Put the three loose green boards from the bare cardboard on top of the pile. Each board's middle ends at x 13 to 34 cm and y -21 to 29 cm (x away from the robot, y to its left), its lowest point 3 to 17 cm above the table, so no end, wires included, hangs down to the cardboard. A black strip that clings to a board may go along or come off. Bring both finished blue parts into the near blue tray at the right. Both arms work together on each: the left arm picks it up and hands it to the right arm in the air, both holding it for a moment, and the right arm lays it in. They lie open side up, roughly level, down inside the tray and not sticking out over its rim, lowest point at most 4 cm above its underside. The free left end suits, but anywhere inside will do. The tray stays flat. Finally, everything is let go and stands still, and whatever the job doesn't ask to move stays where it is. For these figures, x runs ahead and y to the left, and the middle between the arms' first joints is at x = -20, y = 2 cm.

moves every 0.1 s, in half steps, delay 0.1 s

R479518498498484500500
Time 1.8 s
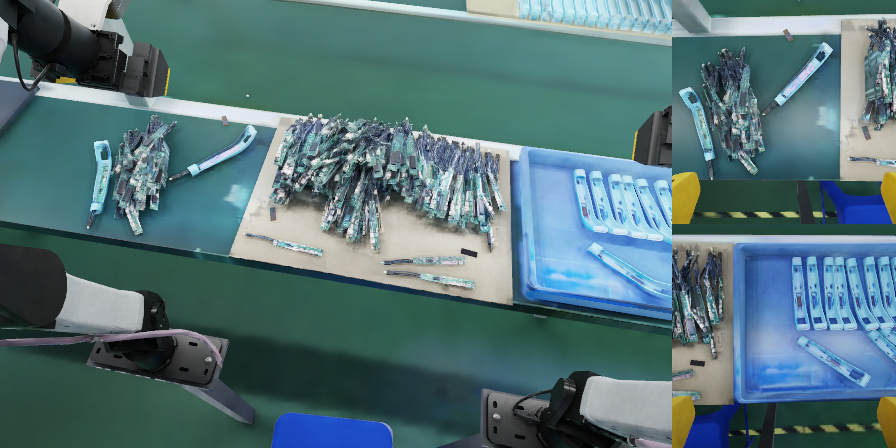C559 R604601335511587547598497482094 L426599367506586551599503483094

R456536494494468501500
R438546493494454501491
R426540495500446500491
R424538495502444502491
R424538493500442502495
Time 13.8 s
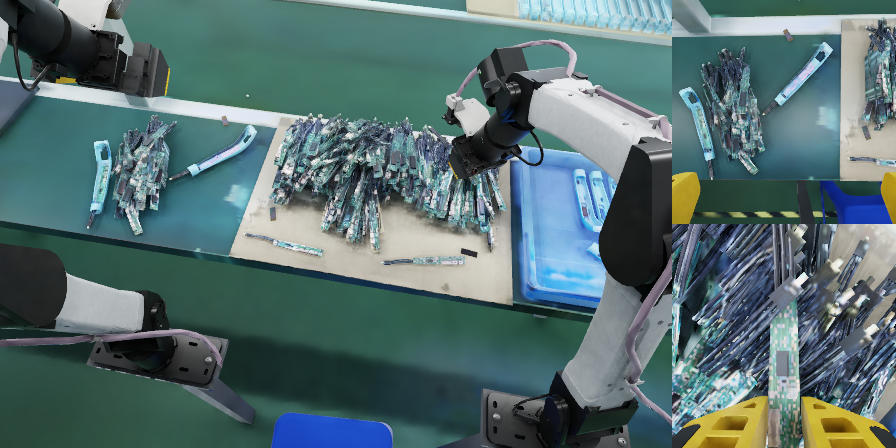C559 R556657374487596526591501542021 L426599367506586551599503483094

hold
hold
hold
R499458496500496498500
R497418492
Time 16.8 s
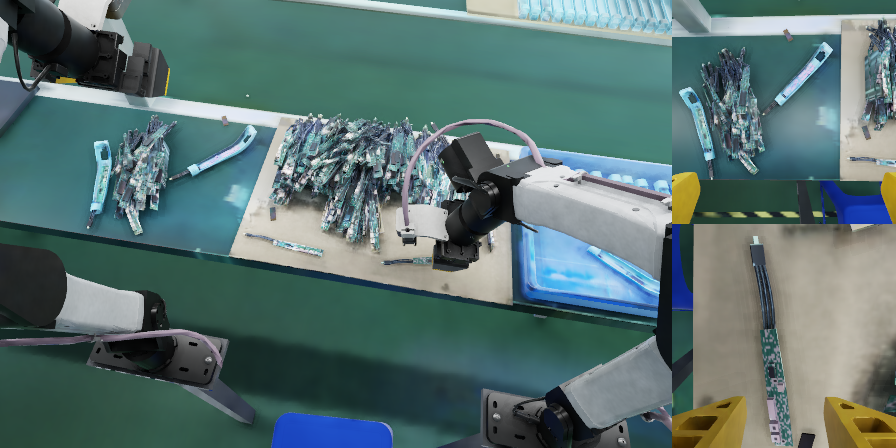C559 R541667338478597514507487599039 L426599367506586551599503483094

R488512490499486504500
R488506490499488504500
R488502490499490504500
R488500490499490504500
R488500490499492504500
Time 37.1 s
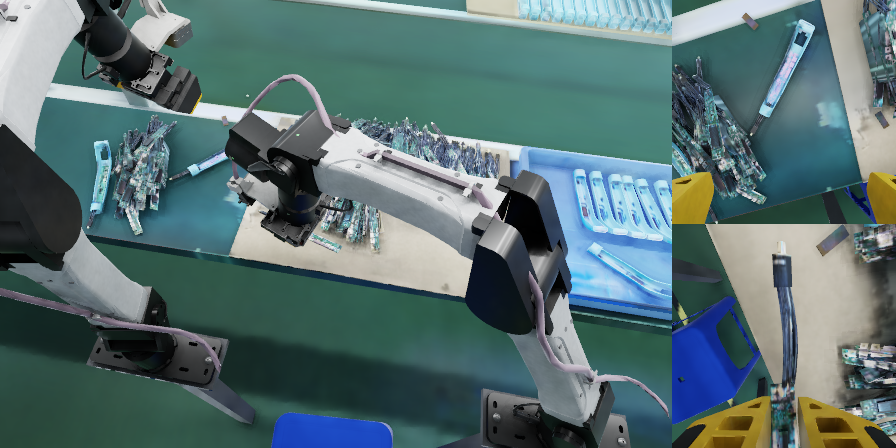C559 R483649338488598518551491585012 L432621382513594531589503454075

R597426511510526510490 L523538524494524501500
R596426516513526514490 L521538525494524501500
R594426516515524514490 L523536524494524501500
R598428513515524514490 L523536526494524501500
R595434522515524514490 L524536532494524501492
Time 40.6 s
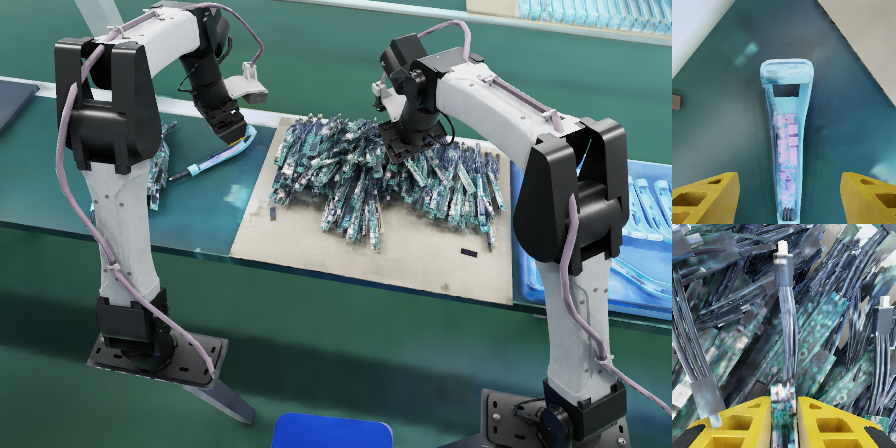C559 R529658384495596528591493541012 L443665403506600501559497419052

R516492507 L506502513504504501500
R516492507 L506502513504504501500
R516492507 L506502511
R516492507 L506502509
R516492507 L504502510
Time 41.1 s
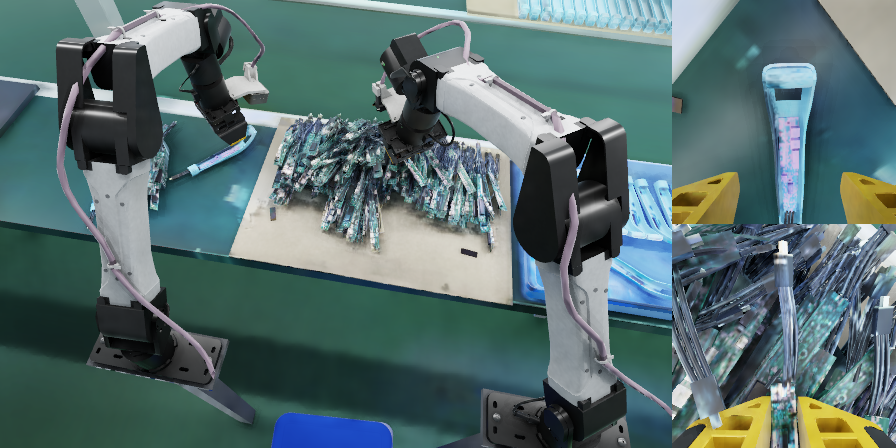C559 R529658384495596528591493541012 L443665404506600502558498419052

R516492507 L501502506
R516492507
R516492507
R516492507
R516494507502502502514
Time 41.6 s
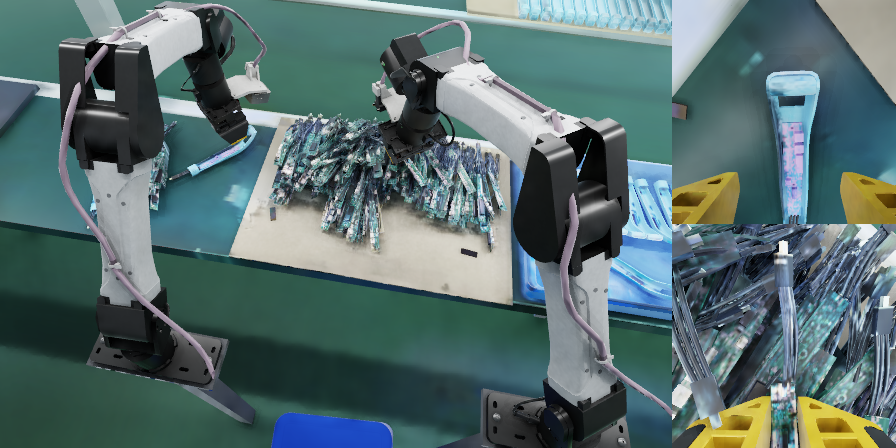C559 R529658384495596528591493541012 L444665405506600503557499418052

R516492507502502502514
R516492507502502502511
R519490505
R519490505
R519492503
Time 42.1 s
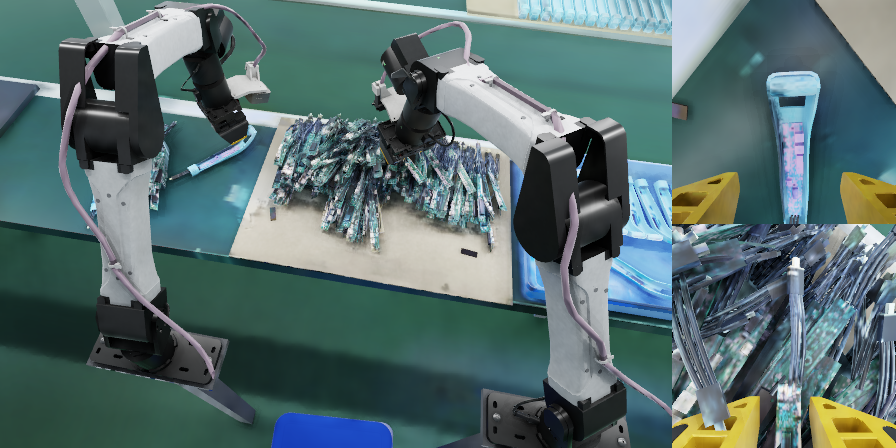C559 R528658385493596528591495542024 L444665405506600503557499418052

R517462503 L502504498
R517432503 L506508497
R514406508506502497500 L507510493
R498410521513500502500 L504510487
R485436521515498503500 L502530486
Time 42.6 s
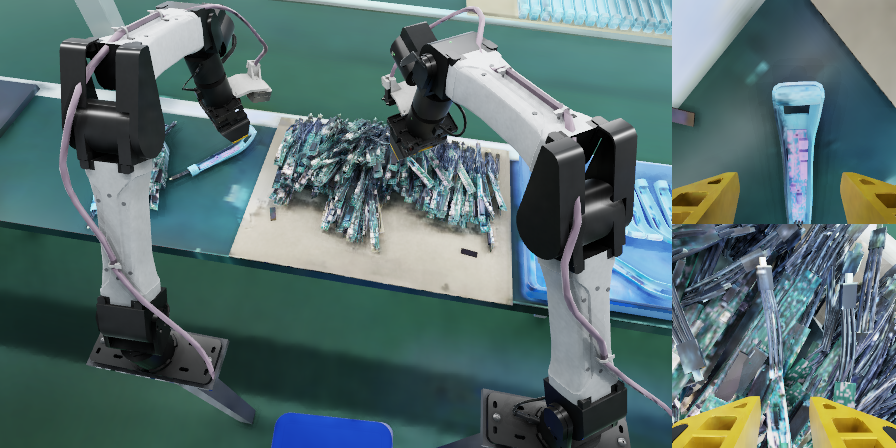C559 R532650384495597525592494539024 L445665406506600505556501417052

R484464513511498502500 L499544484494500501500
R487474508506498501500 L498554478490500502500
R487474508506498501500 L497546474488498502500
R485470509509496503500 L496540476490498502500
R486468511509496503500 L496536478492498501500
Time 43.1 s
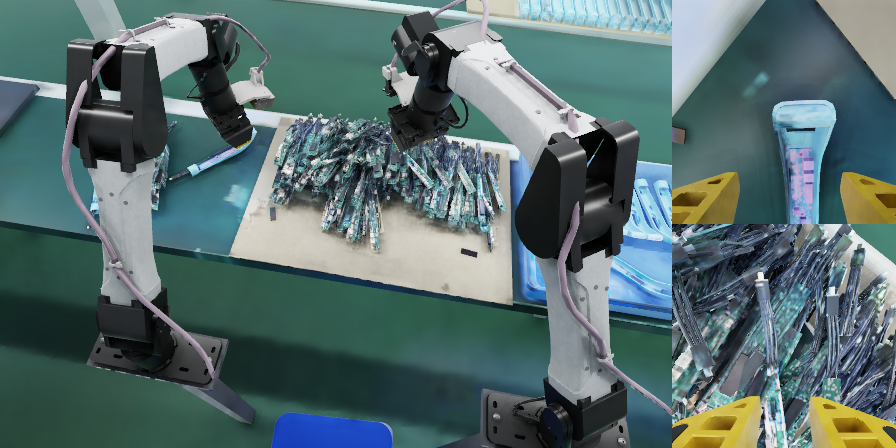C559 R532649384496597526592494539024 L445671407506600506556502417052

R485470507509498503500 L496536478492498501500
R489478504506498501500 L498538476490498502500
R494492499 L496536476490498502500
R494492499 L496536476492498501500
R494492499 L498534476492498501500
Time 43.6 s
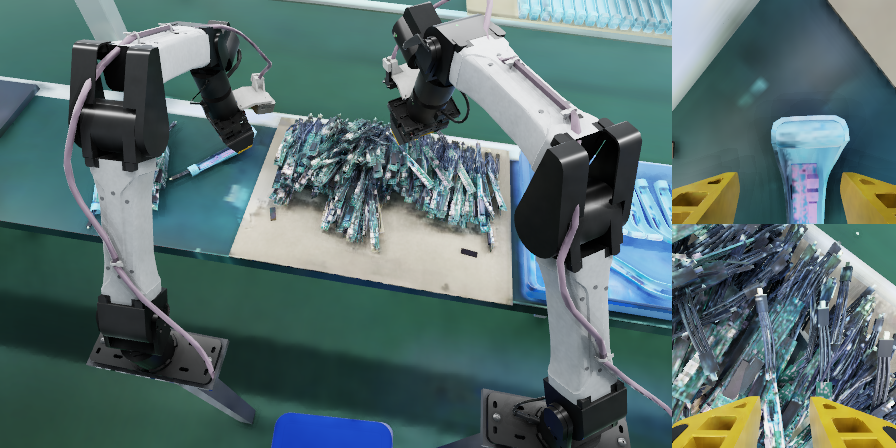C559 R532647386495596528592493539024 L445674407506600506556502417052

R494494499 L498528476490498502500
R495496497 L498522476490498502500
R497498496 L498518478492498501500
L496516478492498501500
L496514478492498501500
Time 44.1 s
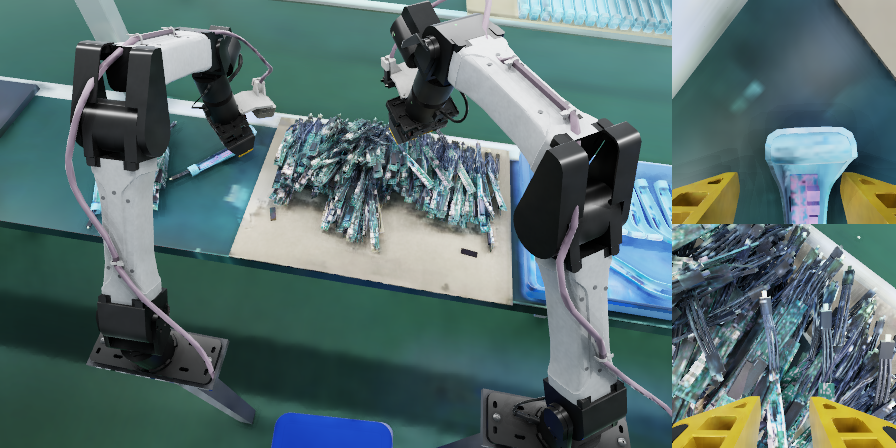C559 R531646386495596529592493539024 L445676407506600506556501417052

L498516478492498501500
L499512482494498501500
L498508488
L499502494
hold
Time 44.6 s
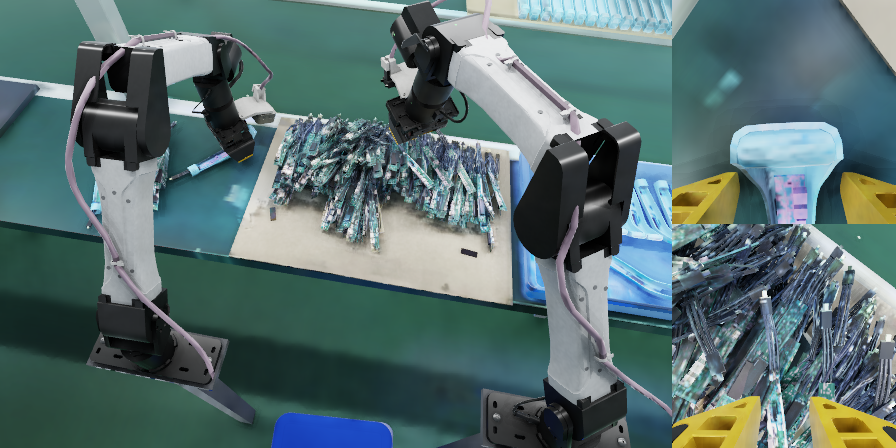C559 R531646386495596529592493539024 L444678404505600503556499417052

hold
hold
hold
L500496500
L500496500500500500460
L500496500500500500460
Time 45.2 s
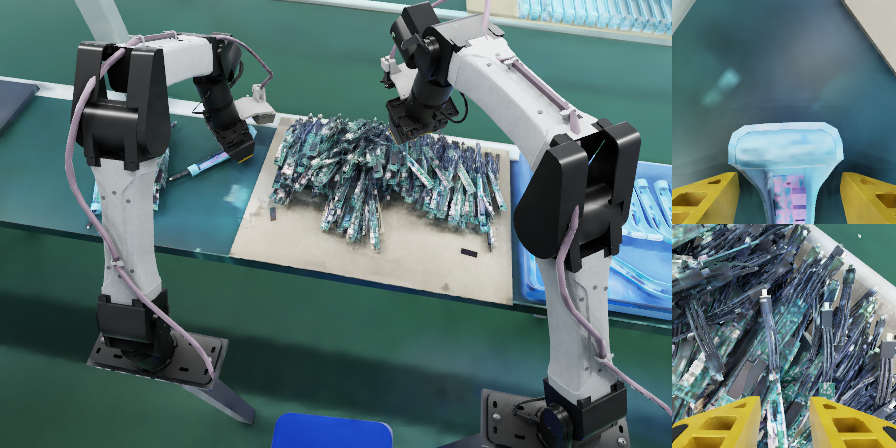C559 R531646386495596529592493539024 L444678404505600503557499418041

R500496500 L500496500500500498479
R500494500 L500496500500500500485
R500496500 L500496502500500500485
R500494500 L500496502502500500485
R487486474505500503509 L504468497502484500490
R475478450509498506509 L506440491500468500490
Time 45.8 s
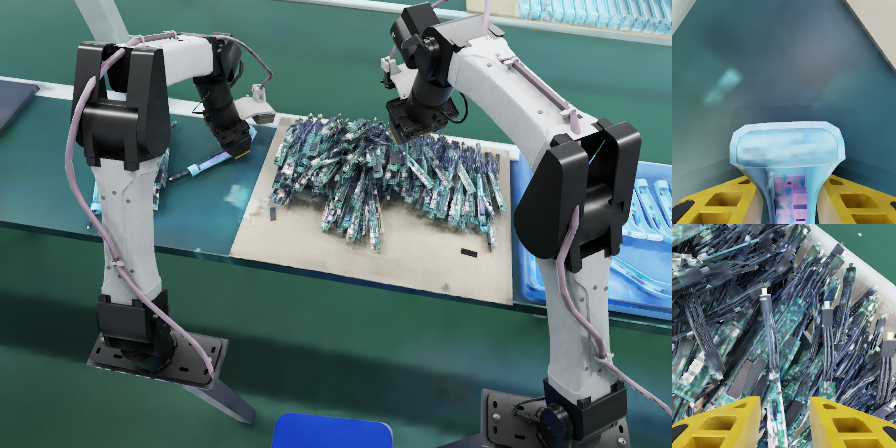C559 R531646385495596529592493540026 L444678404505600502557499418025

R464470431512498510513 L510414488502456500490
R460466426512502510509 L515392503512450500490
R475482452507504507505 L514404520518462499490
R478490455505506507509 L515406516518460499490
R477496449505508507509 L516410499512456500490
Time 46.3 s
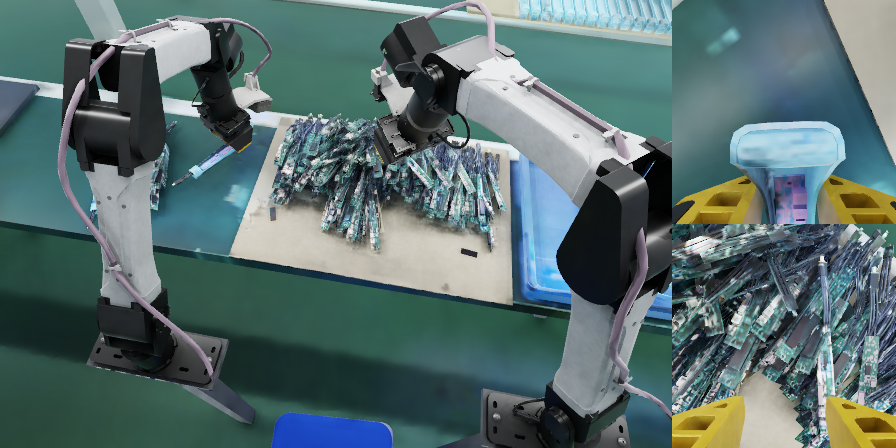C559 R524640372488592537590494543045 L446667399504600500576497435025

R466492435507506507512 L524404486512448500490
R456482433510506510508 L532398484516446501490
R454482437512506510507 L536400475518444501490
R457490439510508508500 L538410465516442499490
R473500462505508505500 L524438473510456500490
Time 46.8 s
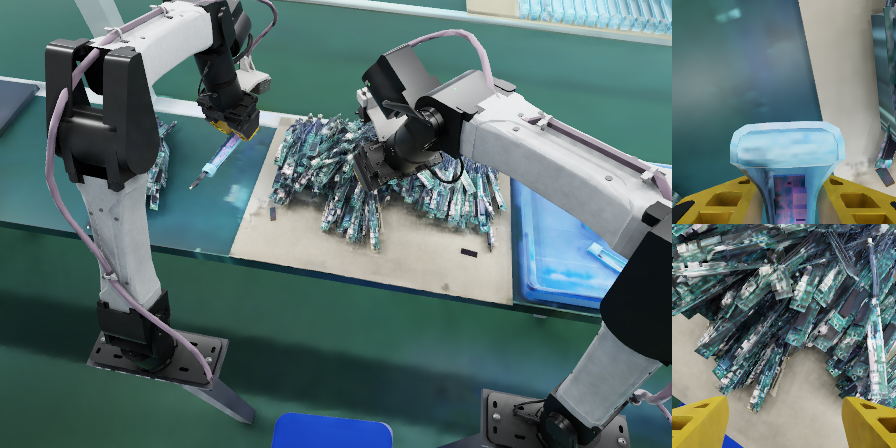C559 R516636358483589542590496544058 L452654393503600504591499458025

R471504464505510505500 L522452462506454501490
R465502462507510507500 L525456455504452501490
R472502466505508505500 L520462464504462501490
R465500464507508505500 L528458463508458501490
R459500463509508506500 L532464454507452503490
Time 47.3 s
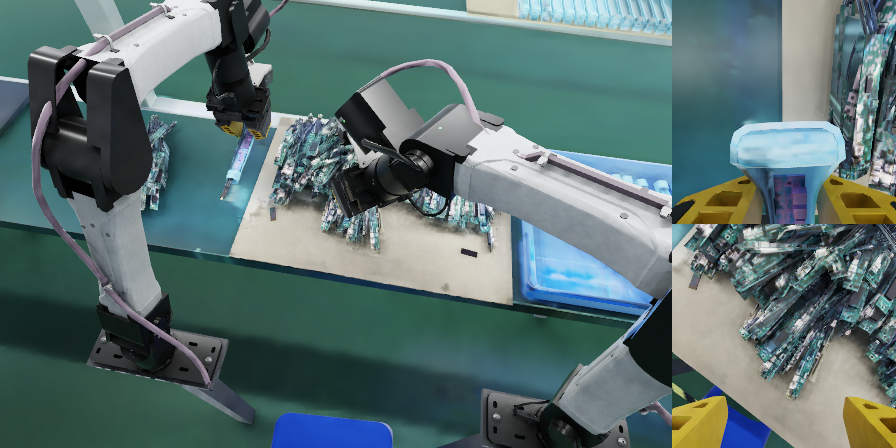C559 R509635348480586546590497544059 L459646385502600506598499482025

R467506471505508503500 L524472461505462503490
R466504467505508505500 L532476460504460501490
R462502466507510505500 L536482453504454501490
R468504471507508505500 L526486461503460504490
R464502470507508507500 L535488457504458501490
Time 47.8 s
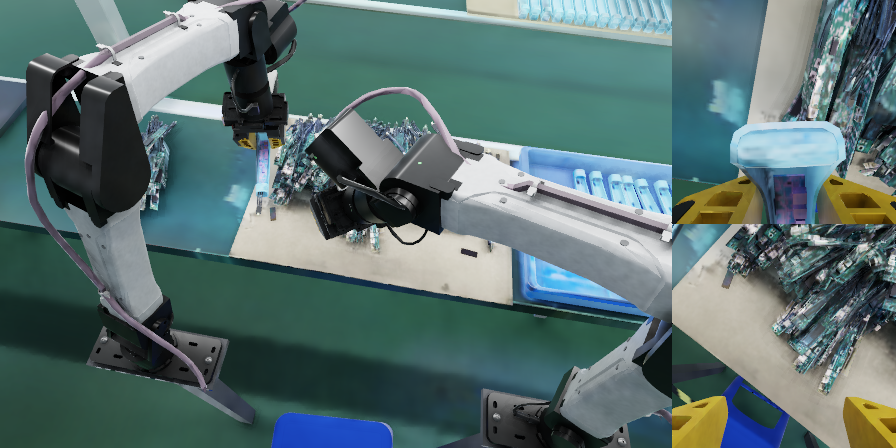C559 R499634338476583550589498546059 L469644375499600505600500507025

R464502468509510506500 L539494455504454501490
R467502471507508505500 L533494460504460501490
R479514494505508503500 L539496459504458499490
R491524520502510502500 L538496461504456499490
R495532527502510500500 L536496461504458499490
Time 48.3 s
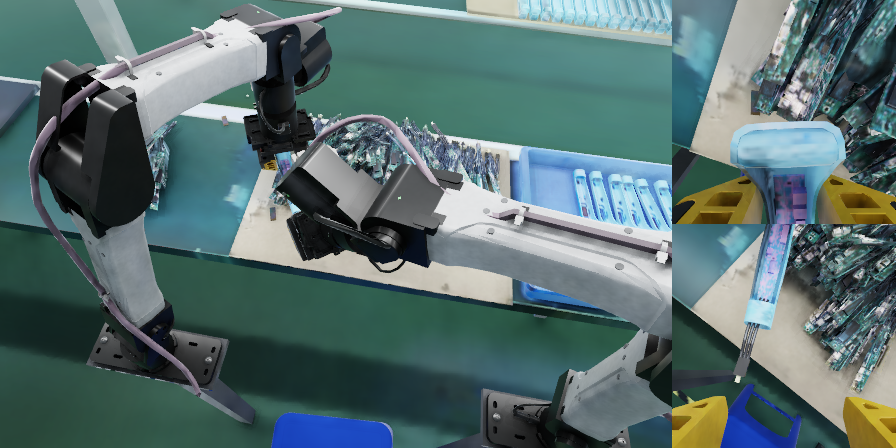C559 R493633333473579555589500545059 L478645365497600503596502529025

R493544532499508496500 L520492476504470499490
R492554534497506494500 L505490493506480499490
R494562536494506491500 L496488501506488499490
R498564535494506491500 L496488501506494501490
R497556531494504491500 L496488503506496501490
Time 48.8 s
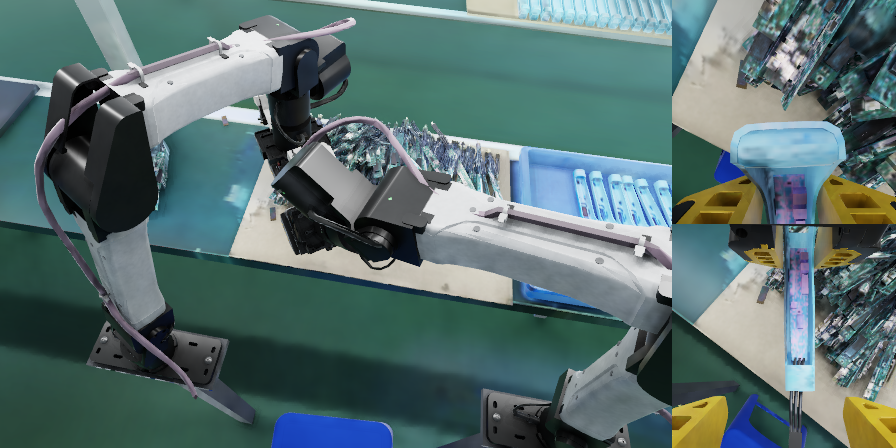C559 R490636336472578556590501543059 L481646362496600502591502541025

R497552527495504493500 L496488503506498499490
R497552527495502493500 L496488503
R497550527495502493500 L496492501
R498552525495502493500
R498548523495502493500
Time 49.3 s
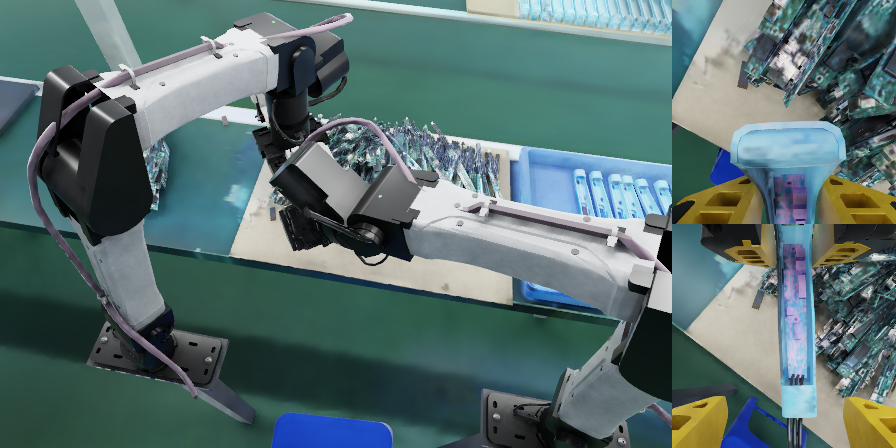C559 R490638339473578557590501543059 L480644362497600505591501542025

R499544518495502493500
R501544516494502491500
R500542514495502493500
R500540514495502493500
R500538514495502493500
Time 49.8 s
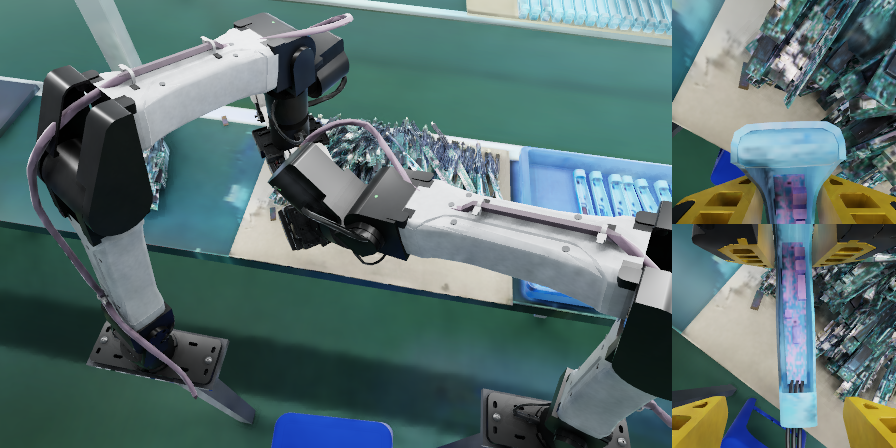C559 R489639340473578557590500543059 L480644362497600505591501542025

R500538514495502493500
R502530512495502495500
R499512508
R497500505
R496498503
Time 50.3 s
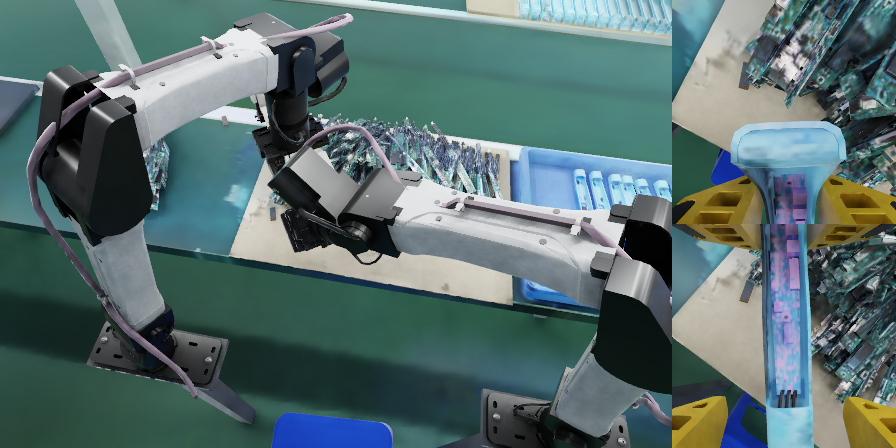C559 R490645341476580555591498542059 L480644362497600505591501542025

R496496503
R496496503
R498496502
R498494502
R498494502
R496494503
R498496500
hold
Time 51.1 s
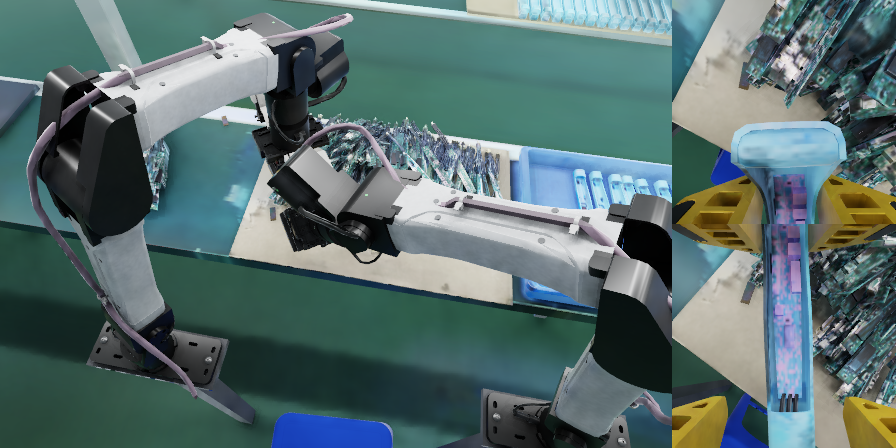C559 R489644341476580555591499542059 L480644362497600505591501542025

hold
hold
R502500500500500500486
R504500501500500500486
R504500501500500500460
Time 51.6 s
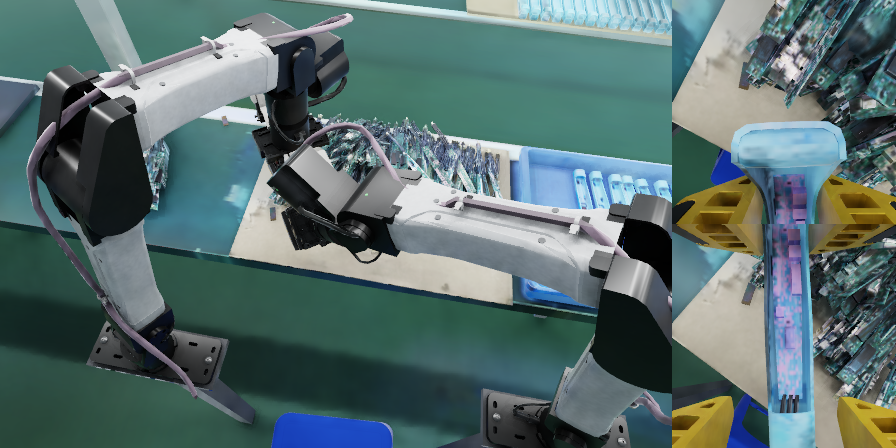C559 R489644341476580555591499542046 L480644362497600505591501542025

R504500501500500500463
R504500499500500500481
R502500500500498500489
R502500500500498500489
R502500498500500500489
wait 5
L502500502500500500533
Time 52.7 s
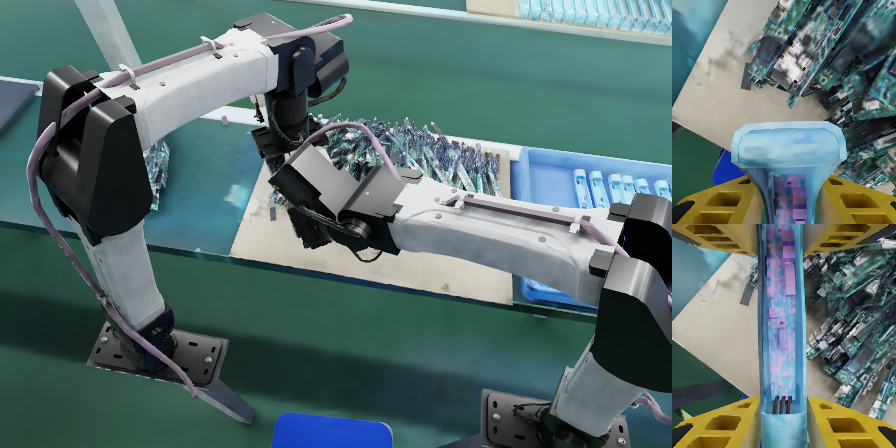C559 R490644342476580555591499542021 L480644362496600505591502542025

L502500502500500500533
L502500502500500500521
hold
hold
hold
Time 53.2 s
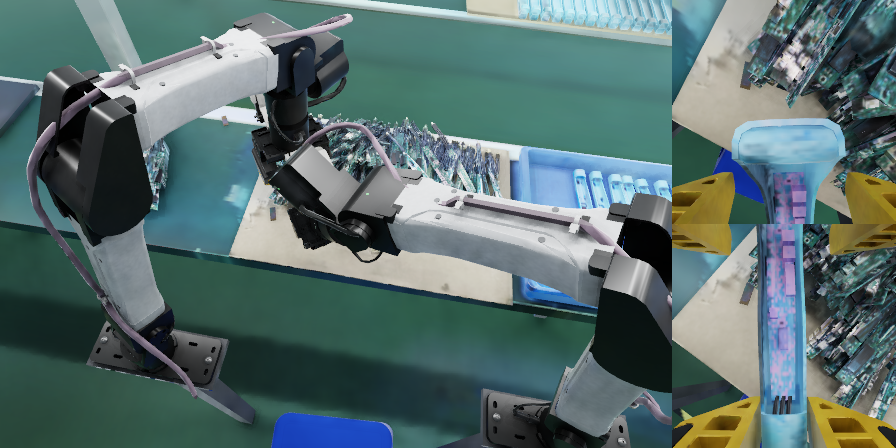C559 R490645342476580555591499542021 L480644362496600504591502542057

R506498491 L499470506502500502500
R509498482 L496442511
R509494480 L499430516506500501500
R512484478 L488428522510502500500
R516480473503502506490 L471432521511504504500
R510482476505502505490 L471450521509504506500
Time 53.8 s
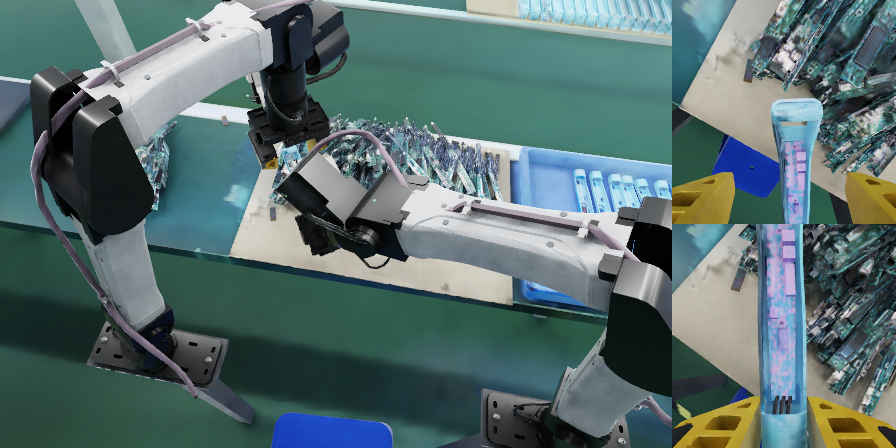C559 R493646339478581554591497542021 L480633363497600506591500542057

R529480481505510505490 L451468521513506506500
R554478482507518503490 L429482514515508505500
R564476485507520503490 L418486506516510507500
R573470489507524505490 L418482504517512507500
R582474492507526503490 L419488504517512507500
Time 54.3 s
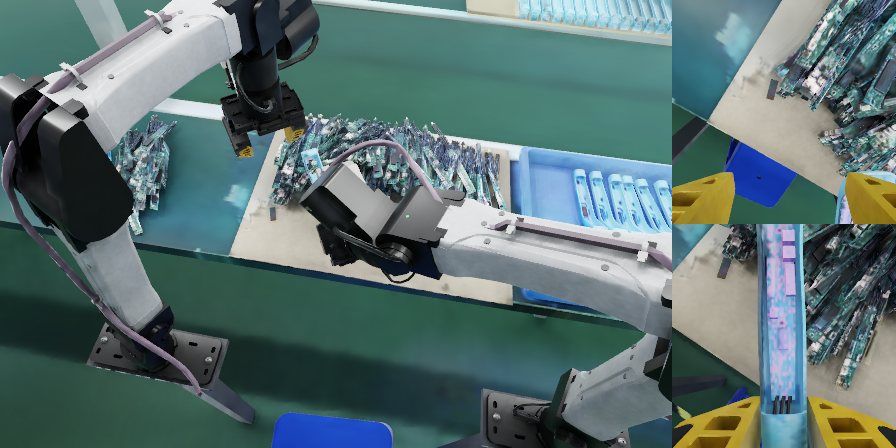C559 R502643334479579557593499537021 L469629365497599513592498540057

R590478492506528501490 L416492505516512507500
R569484500506524501490 L436494503512510508500
R570486506504524501490 L437494501512512508500
R578490506504524499490 L431498502514512508500
R594490506504526499490 L417496500514512508500
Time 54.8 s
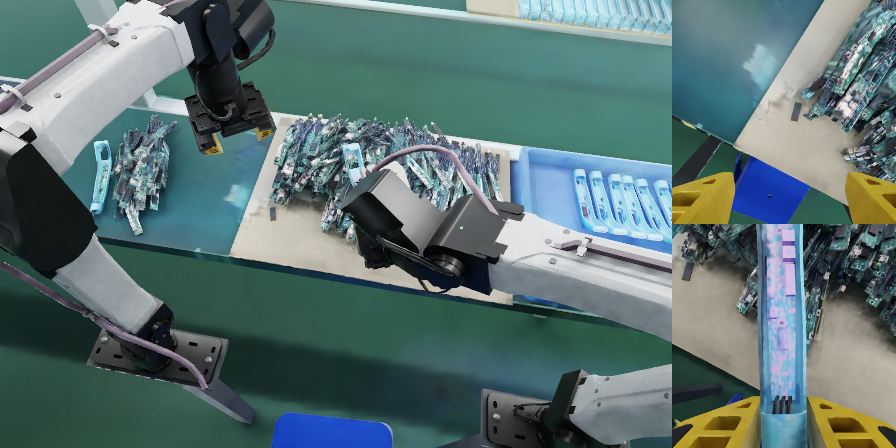C559 R515640333484578560596499527021 L458629365497598519593496537057

R595488510506524499490 L413494499516514509500
R595492512504524499490 L414498499516516509500
R596496514504522497490 L416502497514516510500
R594502516501518496490 L418504496512516508500
R591506519499514496490 L422506495510516508500
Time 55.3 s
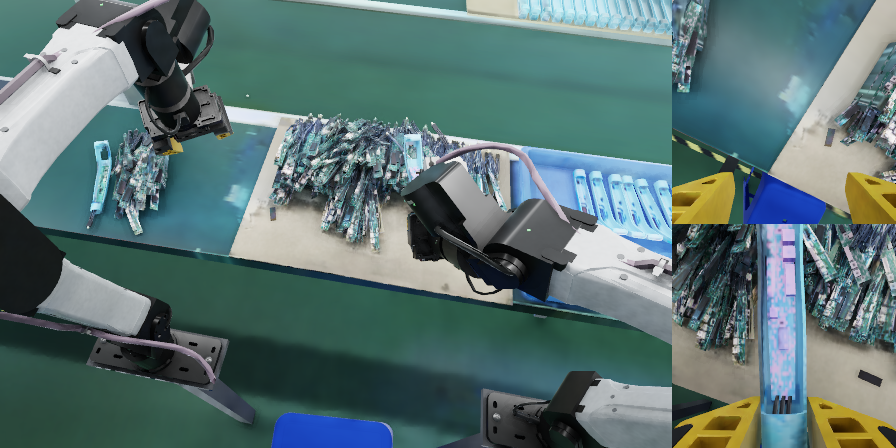C559 R534638335493576564599501510021 L442629366496596529594493533057

R587510519499510494490 L426510495509518506500
R553508513 L454508492507516505500
R549508514499500496490 L456510492507516503495
R558508518498502498490 L450510495509516503495
R577510521498506498490 L436514493509514503500
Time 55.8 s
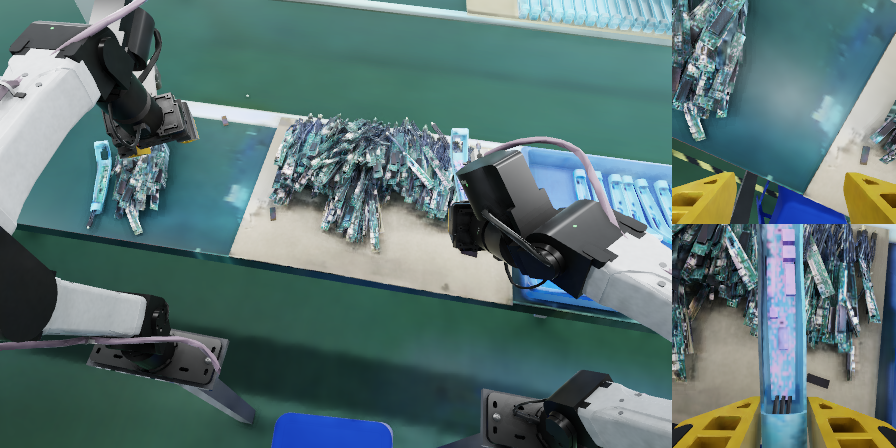C559 R550640339500576565600499501021 L429631367495593536595494529054

R549506516 L458510491505514503500
R547506514498498500490 L460512491506516501500
R554508519498500500490 L453514496508516501500
R571510522498504500490 L438516493511516502500
R545508514 L462512492506516501500
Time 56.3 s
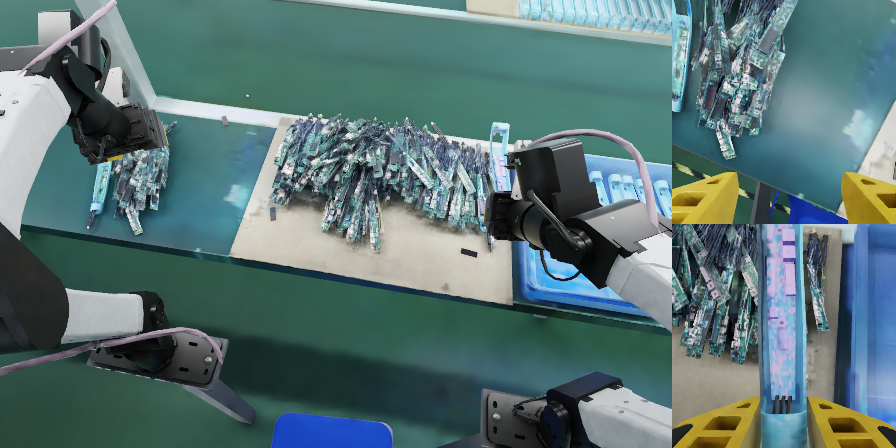C559 R567641344506576565600499492021 L415634367495591541596493527053

R545510514498498498490 L464512492506518501494
R554512519498500500490 L457514497510518500494
R571514522498504498490 L442518496511516502500
R545516514 L466514494506516501500
R544528517494496499490 L467516496508518501500
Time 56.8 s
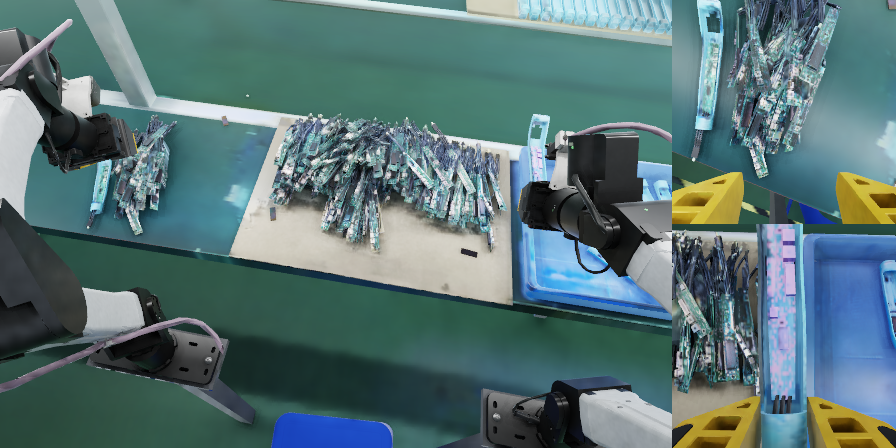C559 R580641347511575565599499485021 L404636366496589546597492523047

R551534522494496501490 L457520497510516500500
R565542523494498501490 L442526496508516499500
R561554522492496501490 L445532498508518499493
R555562523492492501490 L447534499510520498493
R546564520492490503490 L455532500510518498500
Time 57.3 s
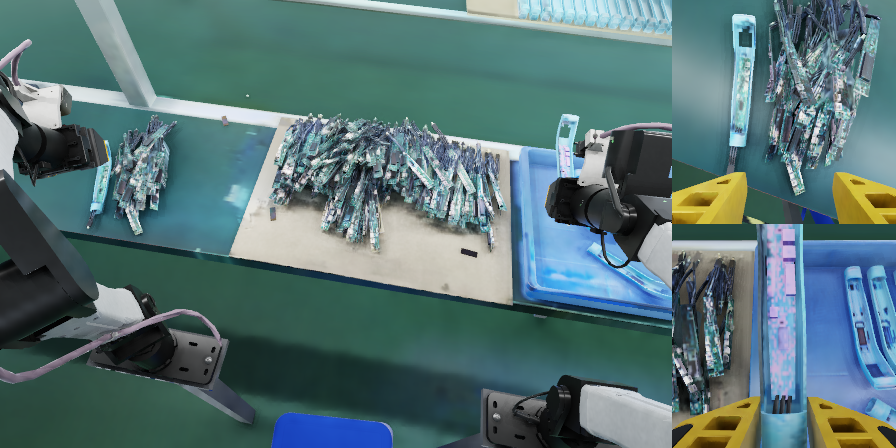C559 R593646352513575565598499482021 L392640366497586551598491520042

R531576513490490504490 L458544503508518499500
R518586509492490503490 L458556505510518498500
R505570503490490504490 L476548502506514497500
R497572496489492504490 L488554502504514497500
R496566499492494503490 L491554508506512499500
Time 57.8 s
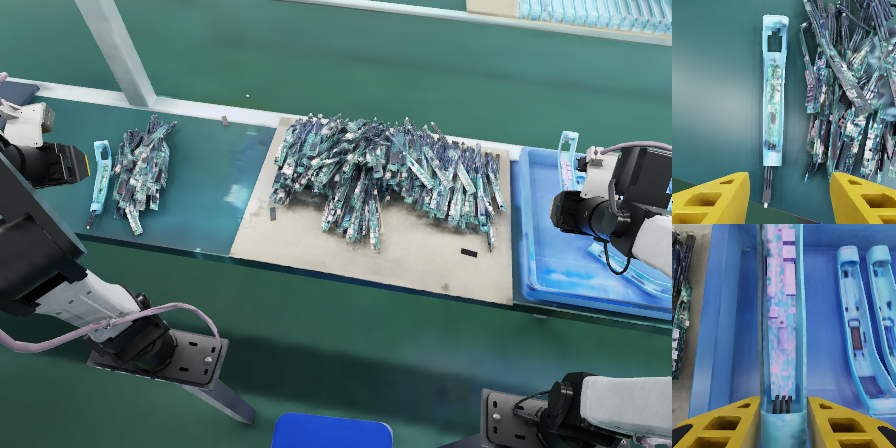C559 R600660355511576564599498485021 L381649367500583556599491513041

R495568497493496505490 L490560504504508497500
R495566493491498506490 L500558500499506494500
R497552494493498505490 L504546501501506496500
R497542496494498503490 L504540501501506496500
R497538496494498503490 L506536501
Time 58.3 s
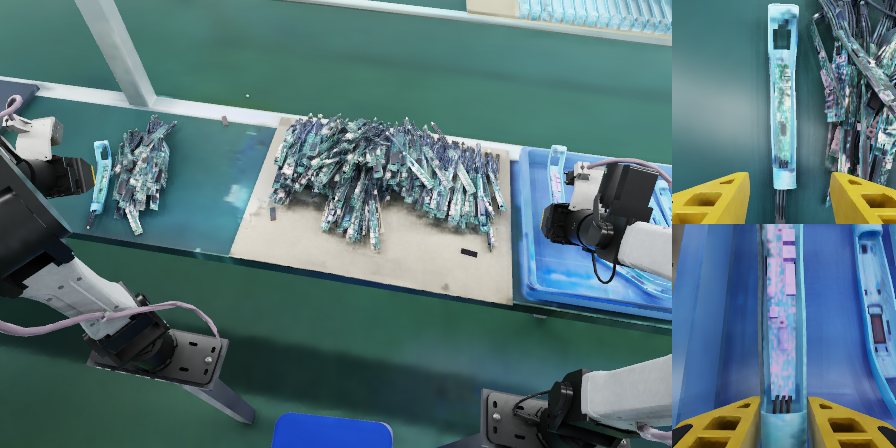C559 R600669355511577563599499485021 L379659369501582557599491511041

R497534496494498503490 L506530499
R497534494492498503490 L508526499
R497532494492498503490 L508524499
R495530497494498503490 L508526499
R497530496494498503490 L508526499
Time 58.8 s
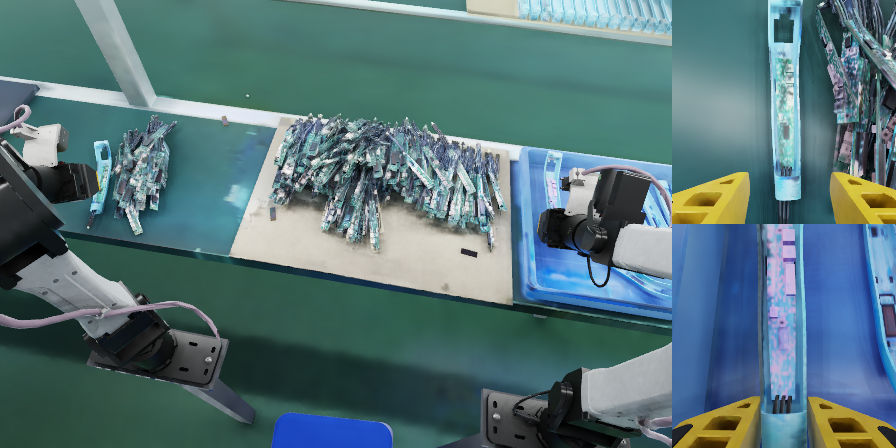C559 R600672355510578562599499485021 L379662370502582557599490511041

R497526496494498503490 L510522498
R497522494494498503490 L510514498
R497518496 L510510498
R497516496 L508508499
R497516496 L508508497
R497516496 L508508497
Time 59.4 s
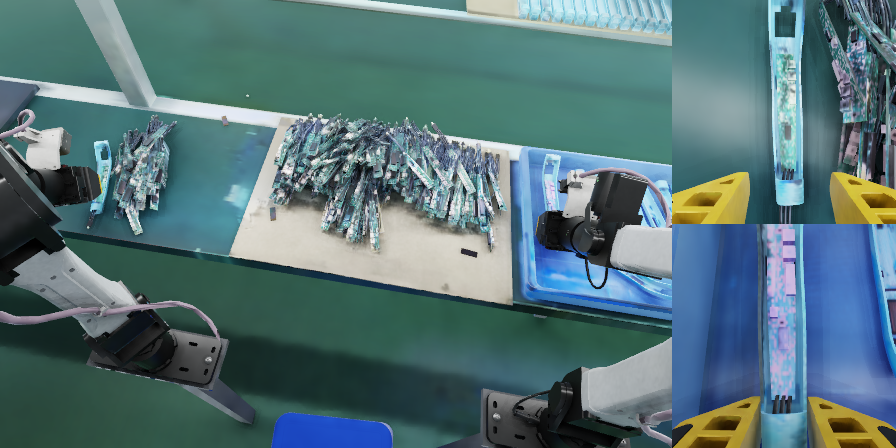C559 R600674354510578561599499486021 L379665370502582557599490511041

R498512498 L508506499
R498506498 L504504499
hold
hold
hold
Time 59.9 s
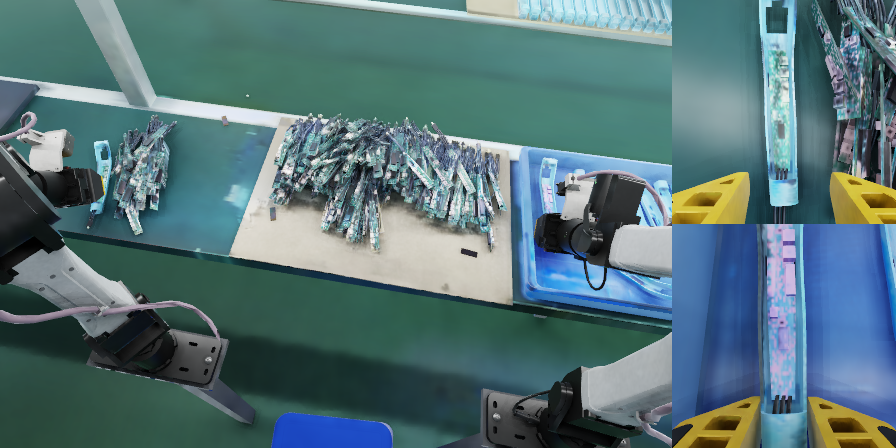C559 R599676354509579560599499486021 L380665370504582557599489509041

hold
hold
R500500500500500500514
R500500500500500500510
R500500500500500500506
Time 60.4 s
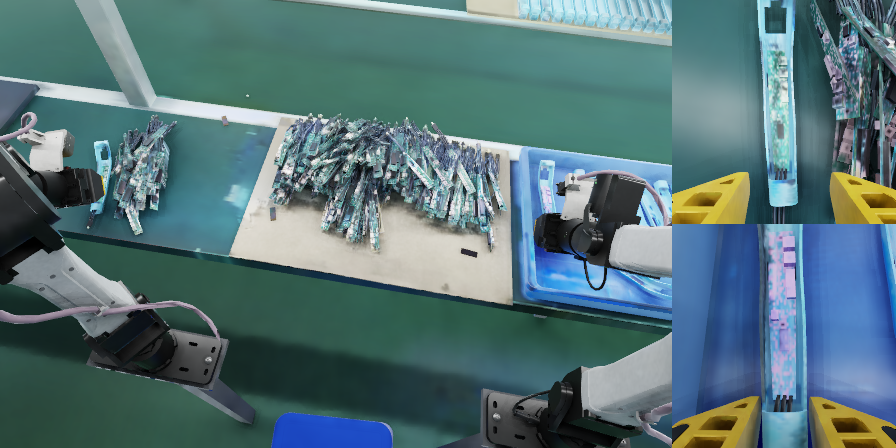C559 R599676354509579560599500486032 L380665370504582557599489509041

hold
hold
hold
R500470500 L499504496500496500495
R500440502 L498508490500496500495
R504416510 L498508488498494500500
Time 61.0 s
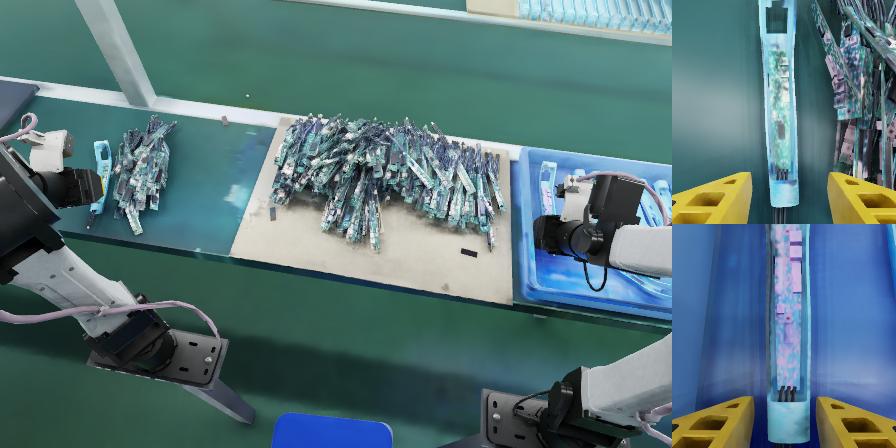C559 R599677352508582557599500486031 L380666369504582557599489509037

R509388529515500495500 L497518492
R509390529515500495500 L496526499
R506404523513500496500 L497532496
R506416521512500498500 L499532494
R505432517510502498500 L499522496
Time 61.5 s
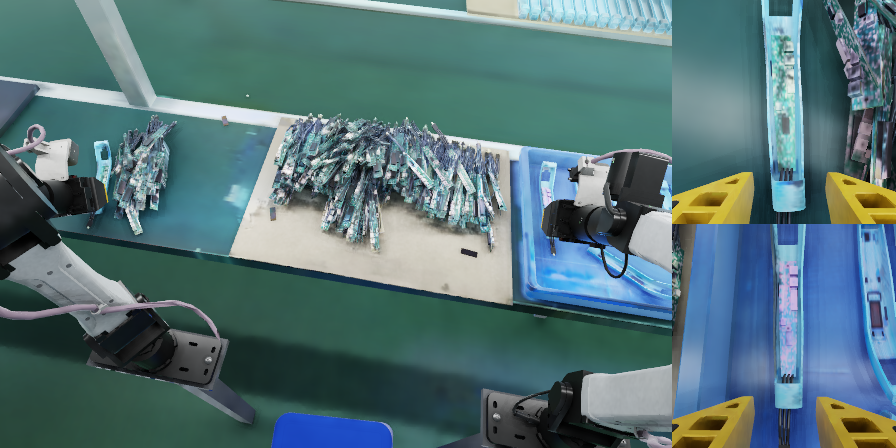C559 R599664352508582557599500486031 L380671369503582558599489510036

R505446517512502498500 L497520496
R505456515511500496500 L497522496
R504462513510500496500 L499526496
R504464513510500498500 L503528493495496497500
R504464513510502498500 L503524493
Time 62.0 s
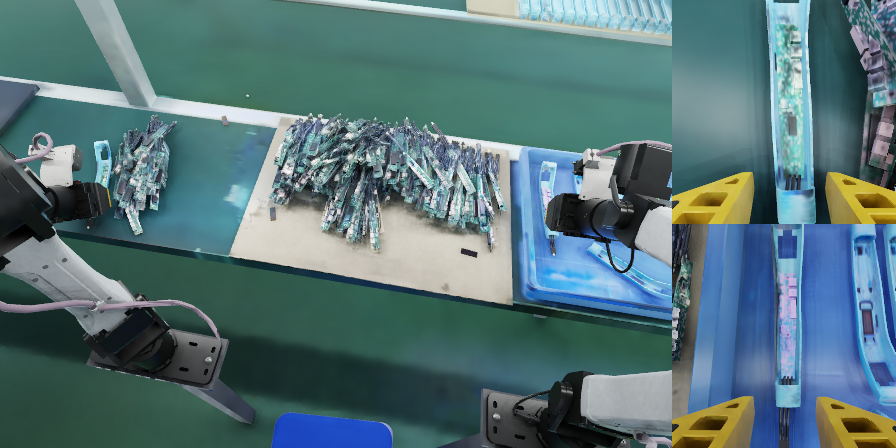C559 R599661352508582557599500487031 L379675369502581558599490510036

R502464514510502498500 L503524493
R502468514508500499500 L503524493
R501480508 L503518495
R500492502 L503514493
L505514493495496497500
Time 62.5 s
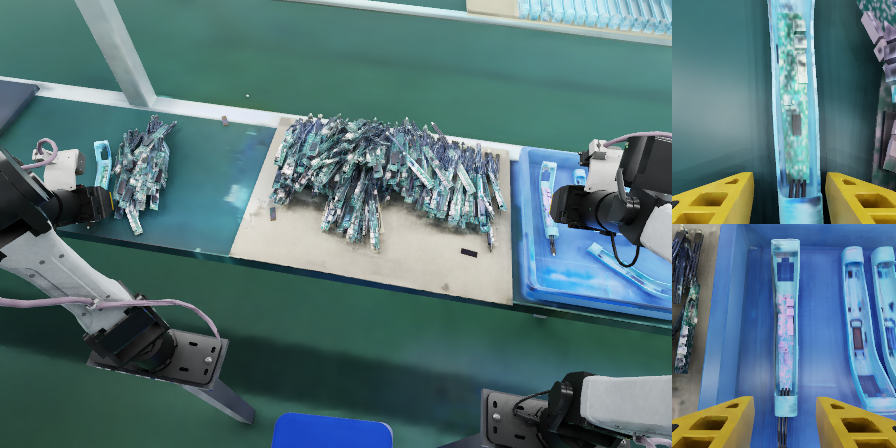C559 R600656354509579561599500486031 L379677369502581559599490510036

L505514493495496497500
L505514491495496497500
L505514491493496497500
L505514491493498497500
L505514491493498497500
